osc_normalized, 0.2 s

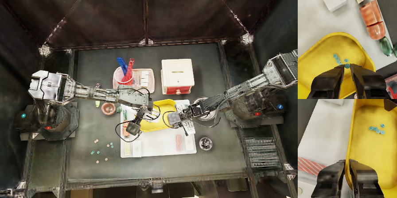R -76 -91 51, -12 54 -83, 97 26 2, 5. L -25 37 75, 1 4 -100, 50 86 4, 9. Camera -289 27 976, 36 -2 -93, -6 -100 -1

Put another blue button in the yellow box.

[0.000, 0.000, 0.000, 0.000, 0.000, 0.000, 1.00, 0.010, -0.008, -0.089, 0.000, -0.001, -0.045, 1.00]
